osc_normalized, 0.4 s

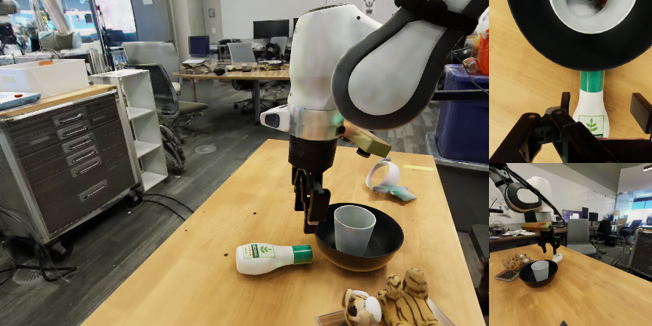R 534 -7 105, 5 0 -100, -51 86 -2, 60. Camera 425 440 433, 41 -81 -42, -90 -43 -5

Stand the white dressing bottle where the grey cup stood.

[0.003, 0.003, -0.004, 0.000, 0.000, 0.000, -0.43]
